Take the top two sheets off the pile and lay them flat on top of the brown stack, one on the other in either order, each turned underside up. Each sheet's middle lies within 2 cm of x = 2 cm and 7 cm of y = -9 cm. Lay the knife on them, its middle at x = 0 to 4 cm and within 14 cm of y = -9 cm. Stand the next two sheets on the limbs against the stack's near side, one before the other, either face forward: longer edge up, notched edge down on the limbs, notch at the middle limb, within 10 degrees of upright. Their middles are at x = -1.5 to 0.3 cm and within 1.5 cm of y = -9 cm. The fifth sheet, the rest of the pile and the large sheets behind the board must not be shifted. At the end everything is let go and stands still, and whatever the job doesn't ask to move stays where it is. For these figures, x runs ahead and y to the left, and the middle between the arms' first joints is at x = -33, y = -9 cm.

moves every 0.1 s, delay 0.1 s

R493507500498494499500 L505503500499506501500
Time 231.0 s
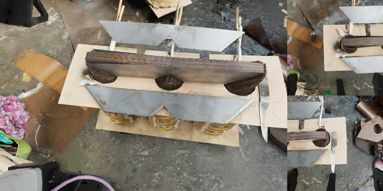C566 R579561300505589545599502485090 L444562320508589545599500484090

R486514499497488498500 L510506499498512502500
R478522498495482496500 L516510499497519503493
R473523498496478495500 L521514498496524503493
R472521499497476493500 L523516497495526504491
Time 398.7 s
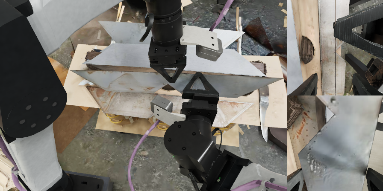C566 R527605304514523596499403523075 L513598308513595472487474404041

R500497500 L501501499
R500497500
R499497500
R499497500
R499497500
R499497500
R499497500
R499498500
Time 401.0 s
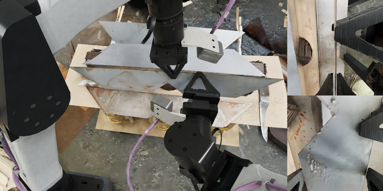C566 R527604304514522597501402522075 L513599307512595470487472405003

R500502500 L500499503
R500502500 L500499503
L500499503
L500499503
L500499503
R500502500499500499516 L500499503
R500502500499500499516 L500499502
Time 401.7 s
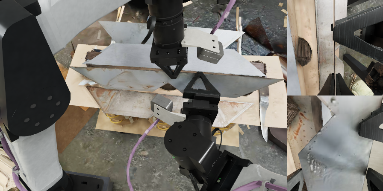C566 R527604304514522597502402522076 L513599307513595470487472405001

R500502500499500498512
R500503500498499497500 L498499498
R500504499498499497500 L496498497
R500505499497499496500 L496498496
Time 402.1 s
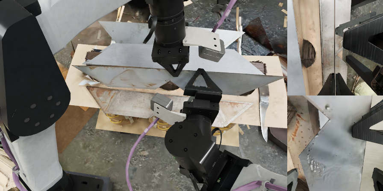C566 R527604304514521597504402520089 L515599308514595472487474404001

R509512489494503492500 L496498496
R518519479491507488500 L496498496
R519518471489506489500 L495498496
R520514468489505492500 L495498496
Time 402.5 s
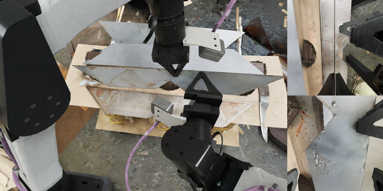C566 R528605301516523596503403522089 L515599308514595472487474404001

R521510472489505495500 L496498496
R524509477488507496500 L496498496
R528510482485510496500 L496498496
R531512482482512497500 L496498496
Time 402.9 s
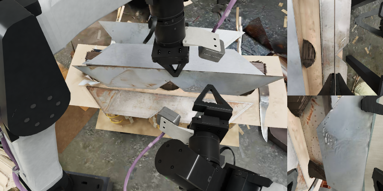C566 R531605294519529594508404528089 L515600308514595472487474404001

R536512483480514499493 L497505501504500502500
R540513483477515500493 L497512506510500502500
R544513484476516501493 L498518513515500501500
R543513483475515502500 L503516519520501499500
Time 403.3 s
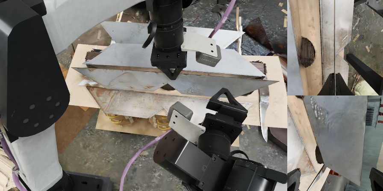C566 R539606292530542586519410538082 L513604308511596474487475404001

R541513482474515503495 L507511523518501497500
R539512481474514504500 L508509524515500496500
R536511483476514506495 L507506522511500497500
R534510485478514508500 L505506518507500498500
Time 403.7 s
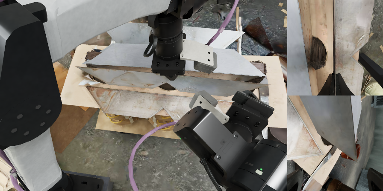C566 R549607291540557572533418547077 L513610311511598485486487402001

R528510490482514512495 L504503513505500499500
R522509494486513515500 L502502508503500499500
R515510497490512517494 L501502506
R510510500493511519500 L500502505
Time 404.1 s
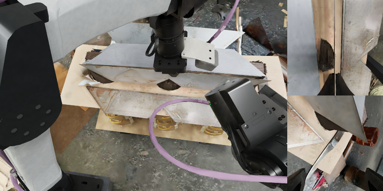C566 R561609290545571555556430545070 L515611314513599490486492401001

R506510503495511521494 L499502504
R504511505497511523500 L499502504
R503511506498512523494 L499502503
R502510507499512524500 L499502503
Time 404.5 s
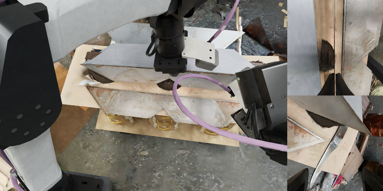C566 R565611292540578548573441536063 L515611315513599491486493401001

R501510507499512524494 L499502503
R501509508500512524500 L499502503
R501509508500512524494 L499502503
R501508509501512525500 L499502503
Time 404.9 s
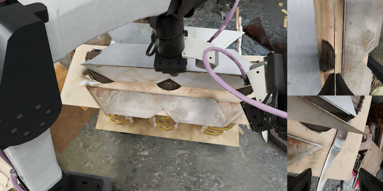C566 R569615295531584544588457520056 L515611315513599491486493401001

R501507509501513525495 L499502503
R500507510502513525500 L499502502
R500506509501512524494 L499502501
R500506507501510522500
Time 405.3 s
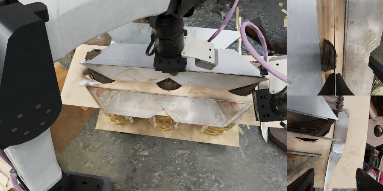C566 R573618298519589542598479500049 L515611315513599492486493401001

R499504506501508518500
R497503503500505514500
R498502501498503511500
R500502499497502509500
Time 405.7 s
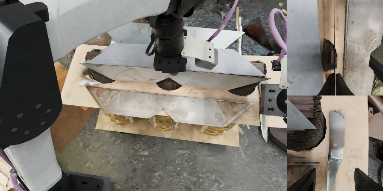C566 R575620300513590542599492488045 L515611316513599492486494401001

R502503498497502508500
R501503497497502508500
R498502496497501506500
R495500497497499505500
